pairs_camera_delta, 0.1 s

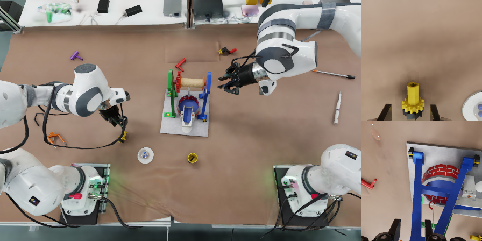R 177 -163 782, -57 6 82, -8 99 -13, 30. L -303 29 882, 5 57 82, 93 27 -24, 44. Camera 930, -3 -33 -94

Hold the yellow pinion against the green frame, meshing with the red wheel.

R: position x=+0 y=+0 z=+0 rotation rx=+0.0 ry=-0.1 rz=+0.0 grip=+1 | L: position x=+1 y=+6 z=+11 rotation rx=-0.7 ry=-0.4 rz=-0.2 grip=-1
